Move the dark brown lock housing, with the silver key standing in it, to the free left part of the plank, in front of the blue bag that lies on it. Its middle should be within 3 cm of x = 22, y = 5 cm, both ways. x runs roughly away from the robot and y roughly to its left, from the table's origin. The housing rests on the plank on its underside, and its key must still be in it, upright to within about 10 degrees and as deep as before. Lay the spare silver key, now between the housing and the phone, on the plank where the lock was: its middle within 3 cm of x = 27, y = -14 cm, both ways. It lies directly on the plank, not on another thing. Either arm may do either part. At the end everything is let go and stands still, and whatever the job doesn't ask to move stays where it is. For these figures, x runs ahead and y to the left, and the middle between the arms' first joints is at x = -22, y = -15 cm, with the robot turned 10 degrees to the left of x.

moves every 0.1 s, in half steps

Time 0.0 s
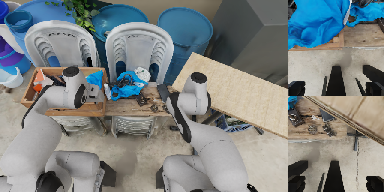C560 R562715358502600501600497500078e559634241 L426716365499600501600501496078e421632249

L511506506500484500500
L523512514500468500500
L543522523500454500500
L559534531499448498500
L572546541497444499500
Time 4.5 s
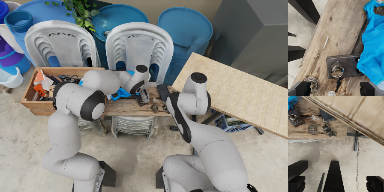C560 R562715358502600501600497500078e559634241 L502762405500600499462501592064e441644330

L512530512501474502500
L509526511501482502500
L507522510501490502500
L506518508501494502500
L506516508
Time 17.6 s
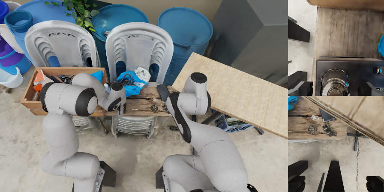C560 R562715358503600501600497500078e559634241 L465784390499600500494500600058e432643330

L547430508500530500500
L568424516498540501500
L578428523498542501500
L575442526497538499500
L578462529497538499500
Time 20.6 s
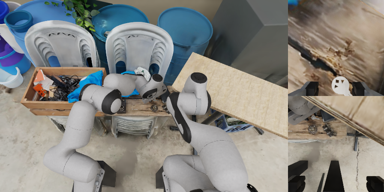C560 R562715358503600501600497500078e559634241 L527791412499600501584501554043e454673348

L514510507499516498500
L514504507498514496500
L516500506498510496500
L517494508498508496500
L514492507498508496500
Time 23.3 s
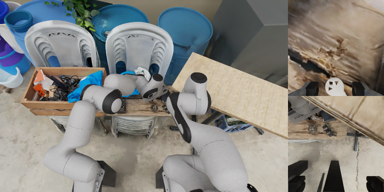C560 R562715358503600501600497500078e559634241 L528793413500600500588500548043e454676349

L498514496
L498514496
L499514498
L499512498
L500510500
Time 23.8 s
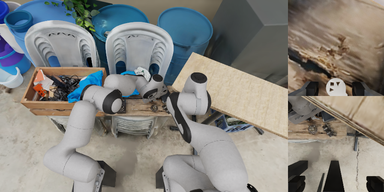C560 R562715358503600501600497500078e559634241 L528794412500600499588500548043e454676349

L500508500
L500508500
L500508500503500501495
L500508500503500501495
L500508500503500501495
L498506501503500501495
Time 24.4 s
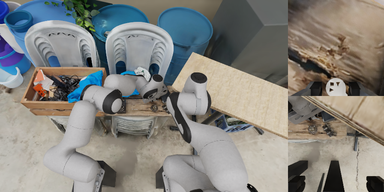C560 R562715358503600501600497500078e559634241 L528794412500600499588500548034e454676349

L498506501503500501495
L498506501503500501495
L498502501503500501495
L498498501503500501495
L497488499503500501495
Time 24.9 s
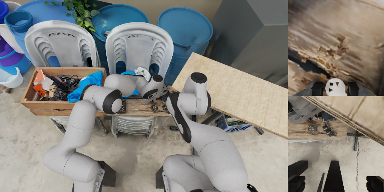C560 R562715358503600501600497500078e559634241 L528794412500600500588500548031e454676349

L497478499501500502509
L497466499
L497454499
L497456499
L497460497
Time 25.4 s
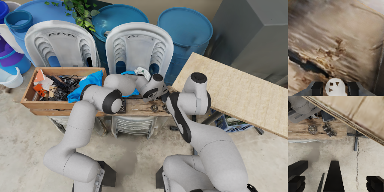C560 R562715358503600501600497500078e559634241 L529792413501600501588499548031e454675349

L495468493
L495474489
L495476489
L496478491
L497482493
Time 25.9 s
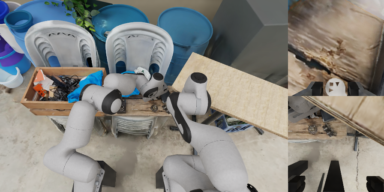C560 R562715358503600501600497500078e559634241 L528790413500600500588500548031e454673348

L498490494
hold
hold
L501506502
L502504504
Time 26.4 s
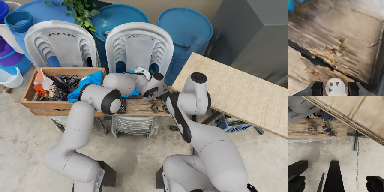C560 R562715358503600501600497500078e559634241 L528788412499600500588501548031e453671347

L502504506
L502504506
L502504506
L502504506
L502504506
L502504506
L482504495
L463504481
L439502465
L420498452
L418490451
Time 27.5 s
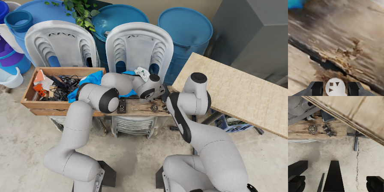C560 R562715358503600501600497500078e559634241 L522791410500600499588500548031e450670348

L419484450
L427482453
L438484457
L447488462
L460488474
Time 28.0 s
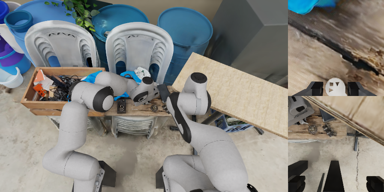C560 R562715358503600501600497500078e559634241 L512790404501600498587500549031e445663346

L468496481505502502500
L474502485505502502500
L477506488505502502500
L478508490505502502500
L482508493506502504500
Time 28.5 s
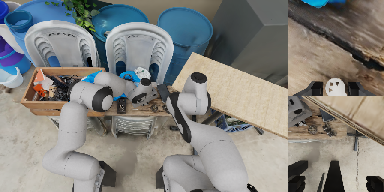C560 R562715358503600501600497500078e559634241 L509792402501600498587500549031e445662345

L484510494506502504500
L487510495506502504500
L489510496506502504500
L492508497505502502500
L494508496505502502500
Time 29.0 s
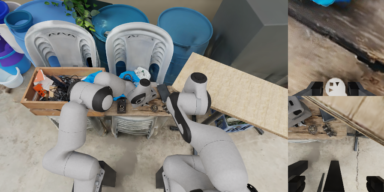C560 R562715358503600501600497500078e559634241 L508793402501600498587500549031e445663346

L495506498505502502514
L494506496506502504510
L494506496506502504506
L494506496506502504500
L497502497
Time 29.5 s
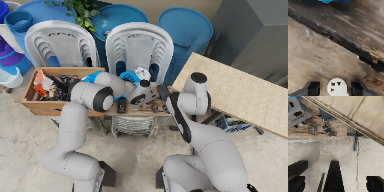C560 R562715358503600501600497500078e559634241 L508794401501600499588500548040e445663345

hold
hold
hold
hold
hold
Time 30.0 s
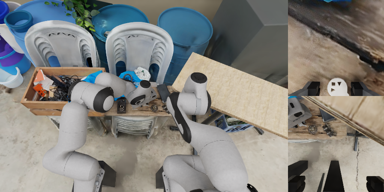C560 R562715358503600501600497500078e559634241 L508794401500600500588500548040e446662345

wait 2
L500486500
L500474500
L497444499
L494418496
L484380489497500499507
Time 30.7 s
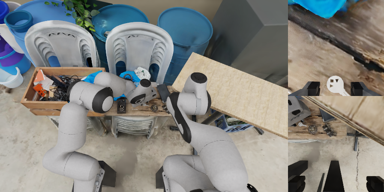C560 R562715358503600501600497500078e559634241 L508788402500600503588499548040e445659342

L477354482496500500507
L461342476493500499512
L450342470493502499508
L446364467493504499512
L450388465493504499507
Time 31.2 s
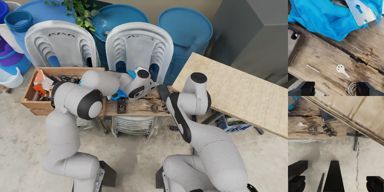C560 R562715358503600501600497500078e559634241 L504765402499600504587499550053e439644331

L467432469492504497506
L483466475490504498500
L494490481489504496500
L501500487489504496500
L502500490489504496500
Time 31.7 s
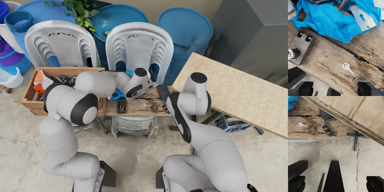C560 R562715358503600501600497500078e559634241 L499756399498600504587500549057e436638323

L503498492489504496500
L504498494491504495500
L504498498494502496500
hold
L503500503
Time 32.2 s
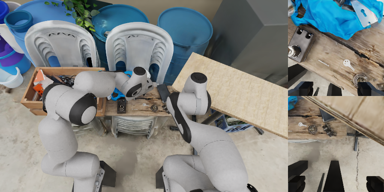C560 R562715358503600501600497500078e559634241 L499756397500600500587500548057e435638323

L503500503
L503500503
L504500505
L503502503
L503502503
L503504501
L503504501
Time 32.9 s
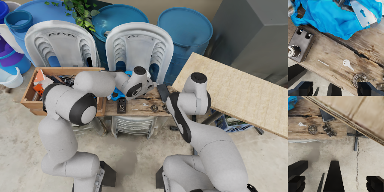C560 R562715358503600501600497500078e559634241 L499756398500600500588500548057e435638323

hold
hold
hold
hold
hold
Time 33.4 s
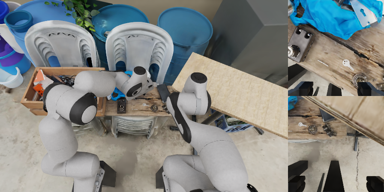C560 R562715358503600501600497500078e559634241 L499756398500600500587500548057e435639324

hold
hold
hold
hold
hold
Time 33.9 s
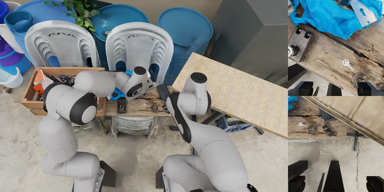C560 R562715358503600501600497500078e559634241 L500756398500600500588500548057e435639324

hold
hold
hold
hold
hold
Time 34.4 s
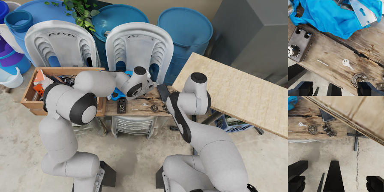C560 R562715358503600501600497500078e559634241 L500756398500600500588500548057e435639324

done
